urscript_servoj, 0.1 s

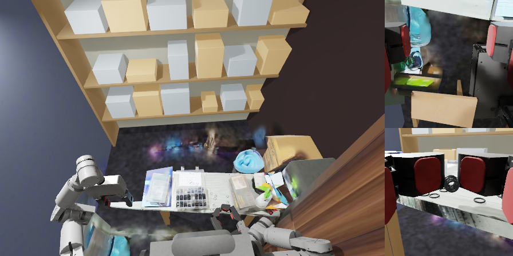R joints -70 110 59 74 20 -138 9, 351 -142 44, 92 38 4, 38 -92 -1, 2. L joints -148 -62 126 -112 -73 133 -65, 376 428 144, -1 0 -100, -4 -100 0, 106. Camera -47 22 1266, 65 -3 -76, -7 -100 -2
servoj([-1.2177, 1.9210, 1.0339, 1.2932, 0.3422, -2.4132, 0.1561]) # right
rq_move(250) # right
servoj([-2.5835, -1.0899, 2.2005, -1.9634, -1.2662, 2.3263, -1.1302]) # left
rq_move(0) # left

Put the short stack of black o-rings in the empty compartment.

servoj([-1.2070, 1.9058, 1.0494, 1.2478, 0.3073, -2.4151, 0.1289]) # right
rq_move(252) # right
